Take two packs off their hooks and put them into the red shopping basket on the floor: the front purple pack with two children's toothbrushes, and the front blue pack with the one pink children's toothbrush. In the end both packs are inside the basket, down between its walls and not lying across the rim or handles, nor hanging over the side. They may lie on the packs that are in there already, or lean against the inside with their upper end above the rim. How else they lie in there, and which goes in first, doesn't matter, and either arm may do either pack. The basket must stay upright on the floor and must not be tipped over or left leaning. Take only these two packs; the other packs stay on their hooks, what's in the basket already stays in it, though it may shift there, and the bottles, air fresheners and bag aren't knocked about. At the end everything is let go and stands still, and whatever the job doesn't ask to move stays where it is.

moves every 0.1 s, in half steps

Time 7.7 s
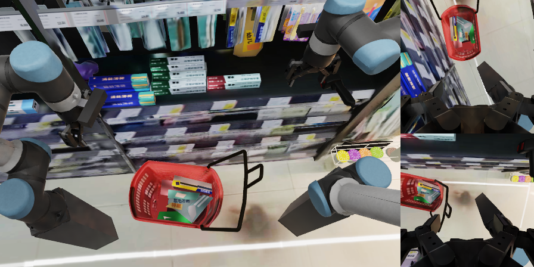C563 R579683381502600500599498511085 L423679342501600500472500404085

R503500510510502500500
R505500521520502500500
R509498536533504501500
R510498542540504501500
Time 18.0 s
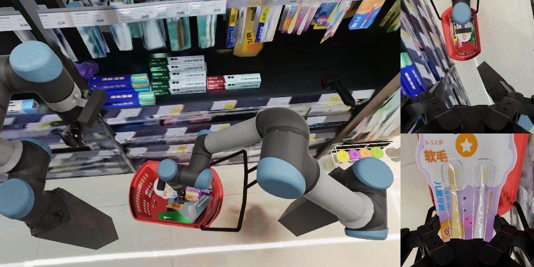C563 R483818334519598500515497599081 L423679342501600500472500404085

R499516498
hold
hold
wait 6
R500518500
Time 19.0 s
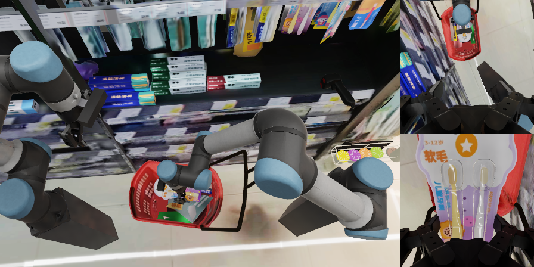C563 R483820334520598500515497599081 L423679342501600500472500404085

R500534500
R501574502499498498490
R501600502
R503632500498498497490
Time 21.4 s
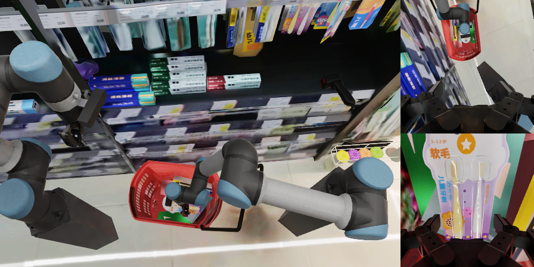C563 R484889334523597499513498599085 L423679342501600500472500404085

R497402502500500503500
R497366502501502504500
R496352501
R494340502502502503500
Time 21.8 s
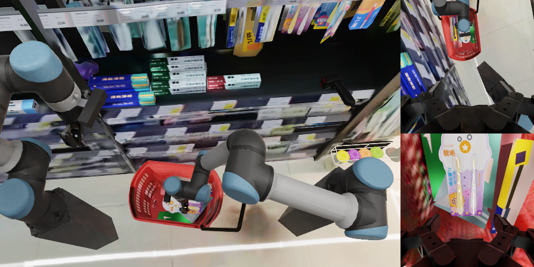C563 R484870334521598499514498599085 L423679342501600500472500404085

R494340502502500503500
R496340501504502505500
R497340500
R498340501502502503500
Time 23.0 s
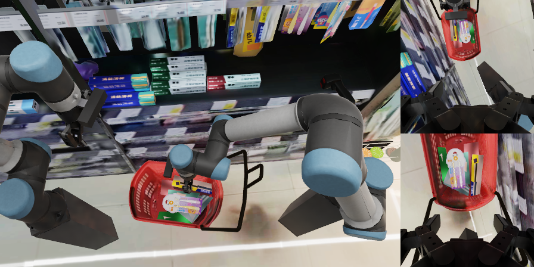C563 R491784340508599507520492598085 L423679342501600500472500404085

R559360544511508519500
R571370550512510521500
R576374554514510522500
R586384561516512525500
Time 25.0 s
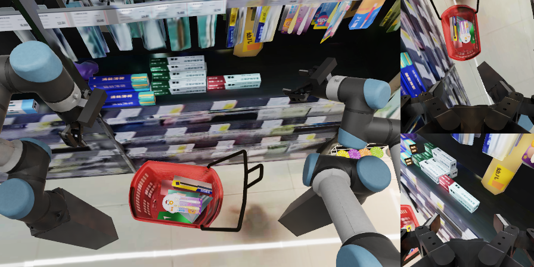C563 R578706401448561560567486573085 L423679342501600500472500404085

R600434566517512527500
R604430573518512529500
R610426576518514529500
R612424577519514530500
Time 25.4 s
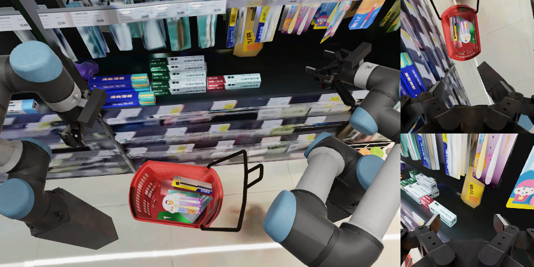C563 R599692416443541571575492565085 L423679342501600500472500404085

R614424576518514529500
R600434566516512525500
R588442560514510522500
R559460541510508517500
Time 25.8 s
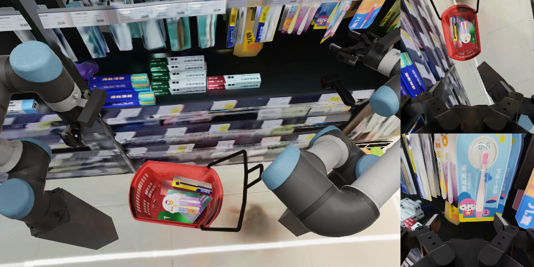C563 R617681427443525578581499559085 L423679342501600500472500404085

R544470530508506511500
R519486513504502505500
R509494506
hold
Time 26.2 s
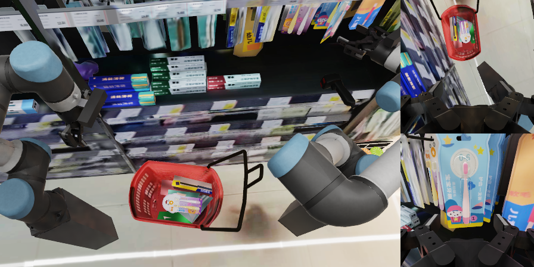C563 R621678430443521580582500558085 L423679342501600500472500404085

hold
hold
R493498507500498500500
R487500517500494500500
R477502526500490500500
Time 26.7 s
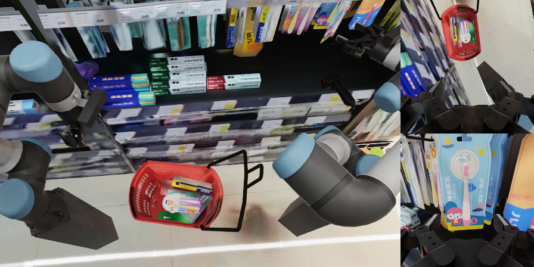C563 R619678432442521579580500560085 L423679342501600500472500404085

R473504532500486500500
R472506533498488501500
R473506532498490501500
R477504526
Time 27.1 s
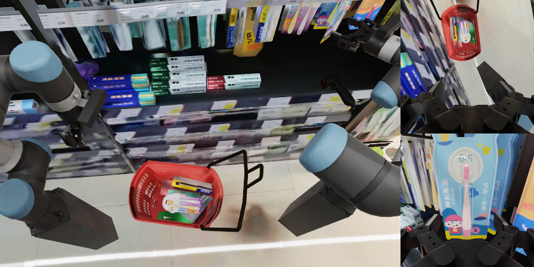C563 R615678438436521574576500565085 L423679342501600500472500404085

R478502524
R480502520
R480502520
R488504511
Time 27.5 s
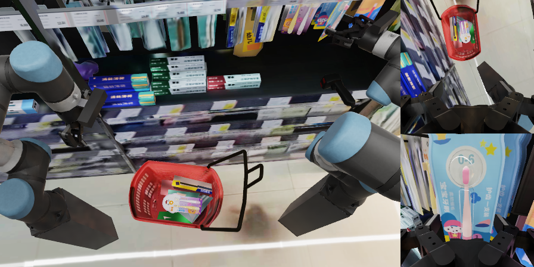C563 R611678442436521574576500565085 L423679342501600500472500404085

R495502506
R500502500500500500460
R497500500500500500460
R497500500500500500460
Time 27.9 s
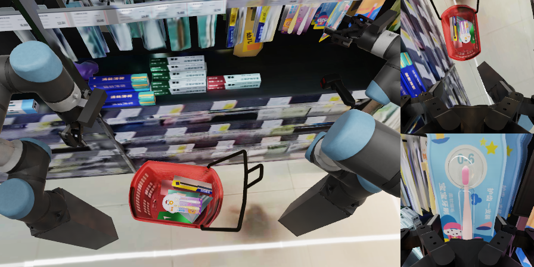C563 R611678442436521574576500565081 L423679342501600500472500404085

R497502500500500500460
R500502500500500500460
hold
hold
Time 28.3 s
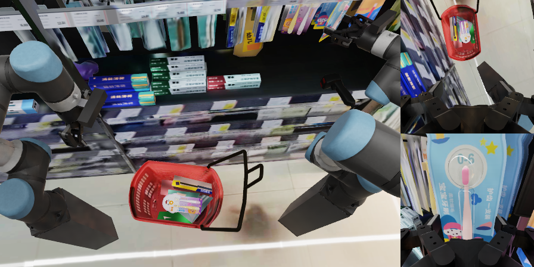C563 R611678442436520574576500565081 L423679342501600500472500404085

hold
R505498494494508499490
R508494487490516497490
R513490473481532494490
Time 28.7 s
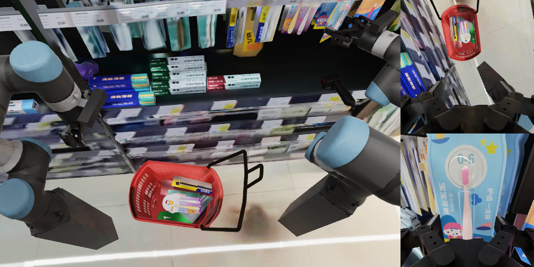C563 R612678441441524577580502560081 L423679342501600500472500404085

R513488466477542492490
R511488457473548490490
R508492457473548490490
R504490455476544490490
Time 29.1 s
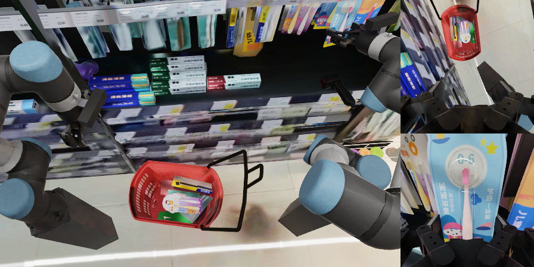C563 R614677433467541585594505534081 L423679342501600500472500404085

R503488456477544492490
R500484463485528493490
R499480471492516496490
R500482476
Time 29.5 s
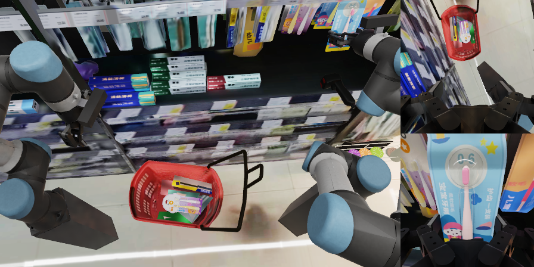C563 R614675427483550585598503517081 L423679342501600500472500404085

R498486477
R501492477
R501496477
R502508482
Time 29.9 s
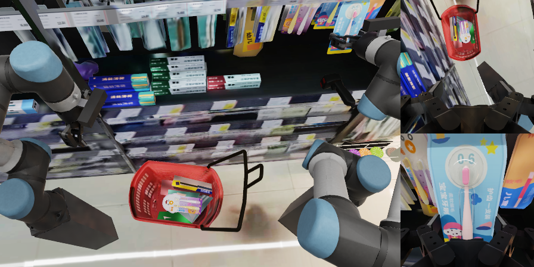C563 R615674423484550585599503517081 L423679342501600500472500404085

R499518486
R499532488
R499538486
R502550479
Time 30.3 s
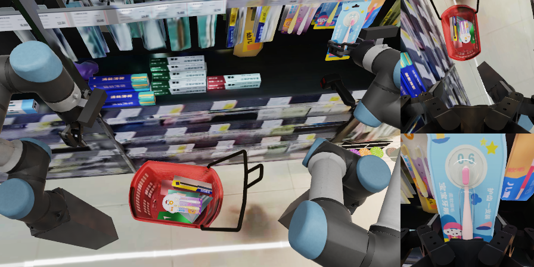C563 R615680421484550585599503517081 L423679342501600500472500404085

R503558473
R491576457499498498490
R480588445495494496490
R444588437489486488490
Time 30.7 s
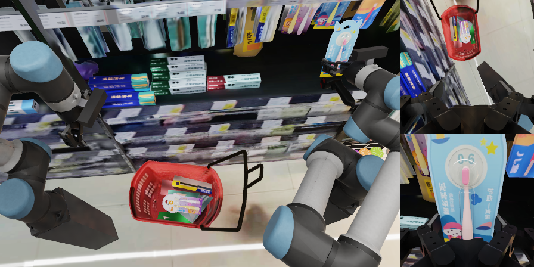C563 R613694413483552583598502519081 L423679342501600500472500404085

R418576438485480483490
R397570439480476480490
R401568441479476481490
R397570439479476481490
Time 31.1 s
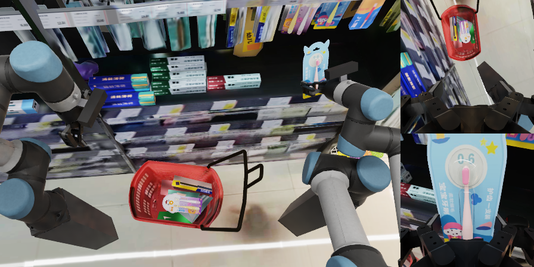C563 R596707402479564574594493533081 L423679342501600500472500404085

R393572437479474481490
R385576433478472479490
R382580430475472476490
R380580429475472476490
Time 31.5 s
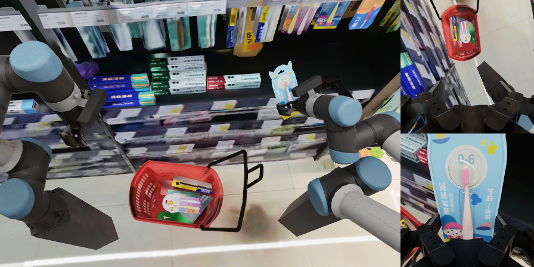C563 R575722389477577559586487550081 L423679342501600500472500404085

R380578429476472478490
R381576431476470478490
R380578429476470478490
R380578429476472478490
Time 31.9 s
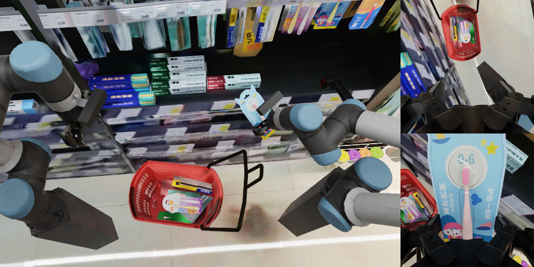C563 R553737376480588542572484567081 L423679342501600500472500404085

R380578429476472478490
R380576429476472478490
R380578429475472476490
R380578429476472478490
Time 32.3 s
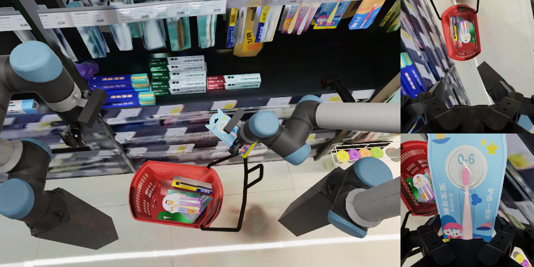C563 R532751363488596525557486581081 L423679342501600500472500404085

R380578429476472478490
R380578429476470478490
R380578429475470476490
R382582430476472478490
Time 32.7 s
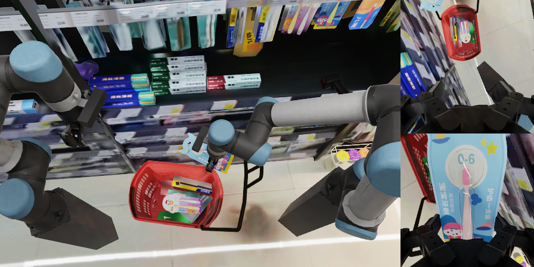C563 R511766350500600509539492592081 L423679342501600500472500404085

R386586432476474478490
R406588442480476482490
R422588453481480484490
R451570469489486491490
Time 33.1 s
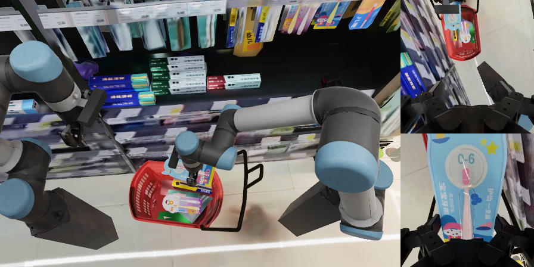C563 R494781341511599497525500597081 L423679342501600500472500404085

R465552479493492493490
R486524491
R491510494
hold
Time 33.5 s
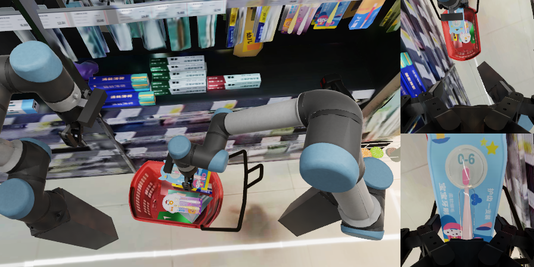C563 R492786339513599495523502597081 L423679342501600500472500404085

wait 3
R497516500499498498490
R496530498
R492564496495496496490
R488586494495494496490
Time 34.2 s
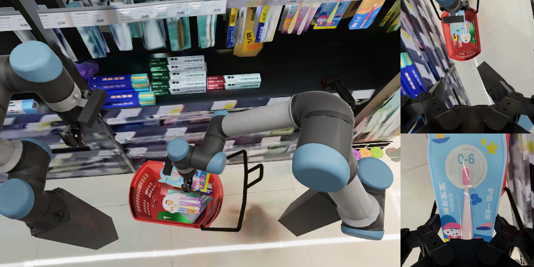C563 R490794338515599494521503598081 L423679342501600500472500404085

R486620491493492493490
R483634490493490493490
R485642489493492493490
R487640492494492495490
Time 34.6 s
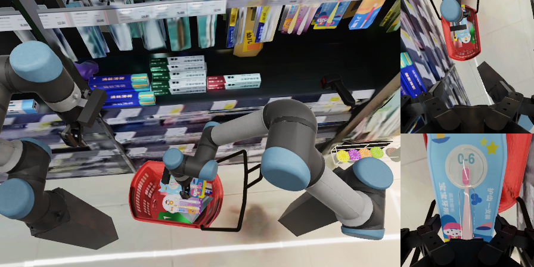C563 R488817336519598490516507598081 L423679342501600500472500404085

R491640494495496496490
R492640496496496498490
R498636497
R499634498
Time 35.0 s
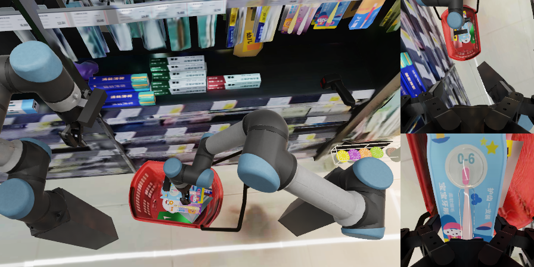C563 R486843336521597489514509599081 L423679342501600500472500404085

R500634500
R500636500
R500634500
R500634500
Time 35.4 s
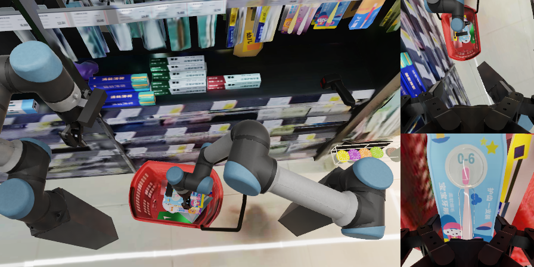C563 R486867336521597489514509599081 L423679342501600500472500404085

R500616500
R502600499
R502570499
R500554500
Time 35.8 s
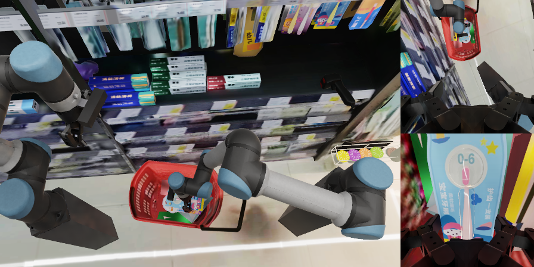C563 R486884336521597489514509599081 L423679342501600500472500404085

R500540500
R500536500
R503522500500500500514
R503510500
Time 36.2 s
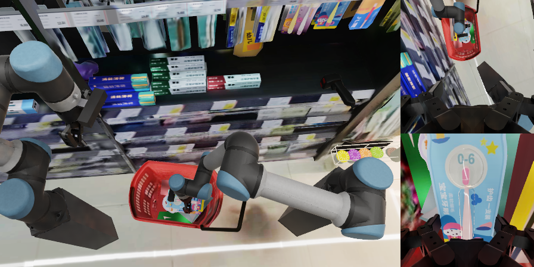C563 R486889336521597489514509599083 L423679342501600500472500404085

hold
hold
hold
hold
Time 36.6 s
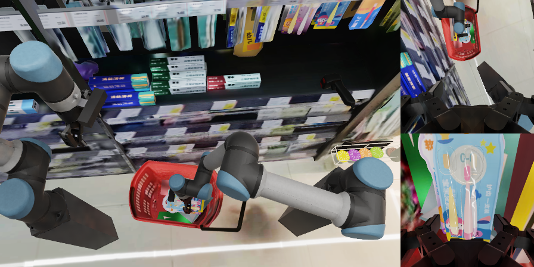C563 R487889335521597489514509599085 L423679342501600500472500404085

R500482500
R500466500
R500426500
R498398501
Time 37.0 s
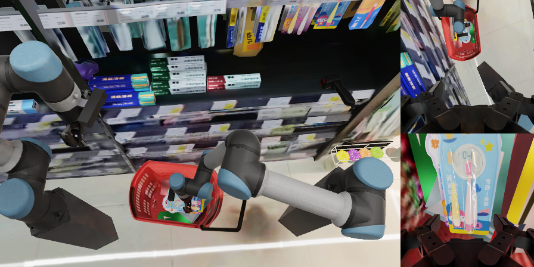C563 R487882335521597488514509599085 L423679342501600500472500404085

R497362502
R496348501
R496338501
R496336501
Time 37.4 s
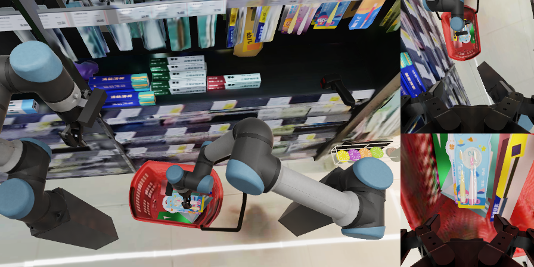C563 R487856335521597488514509599085 L423679342501600500472500404085

R497350502
R498366501
R498402501
R497428500
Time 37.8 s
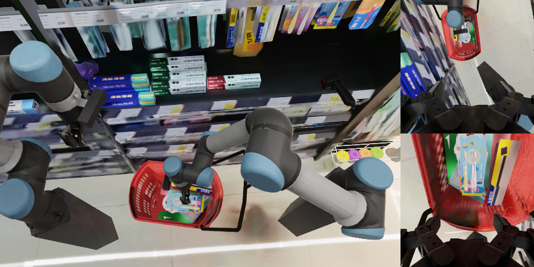C563 R487834335521597488514509599085 L423679342501600500472500404085

R497464500
R498482501
R500494500
R500494500
R500494500
R498494501
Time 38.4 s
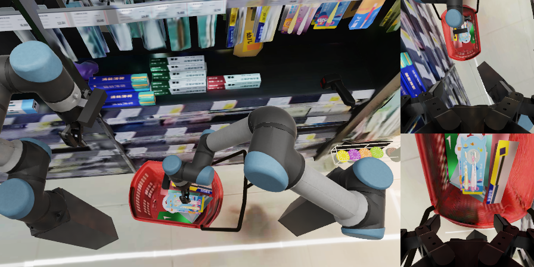C563 R487831336521597488514509599085 L423679342501600500472500404085

R498494501
hold
hold
hold
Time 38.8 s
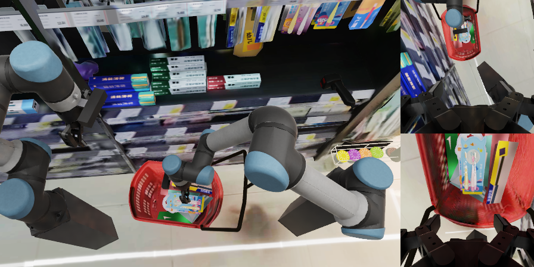C563 R487831336521597489514509599085 L423679342501600500472500404085

hold
hold
hold
hold
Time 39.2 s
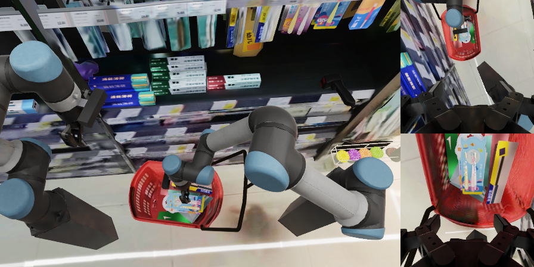C563 R487831336521597489514509599085 L423679342501600500472500404085

hold
hold
hold
hold
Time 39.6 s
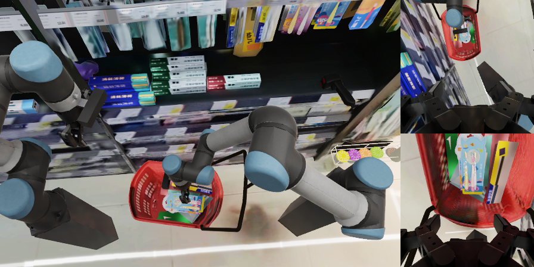C563 R487831336521597489514509599085 L423679342501600500472500404085

hold
hold
hold
hold
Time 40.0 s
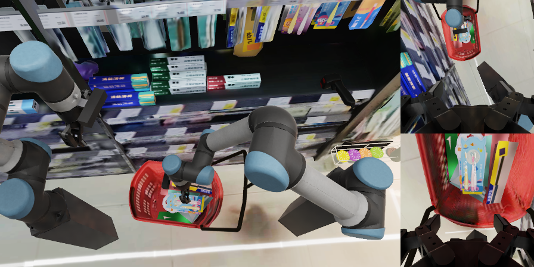C563 R487831336521597489514509599085 L423679342501600500472500404085

done
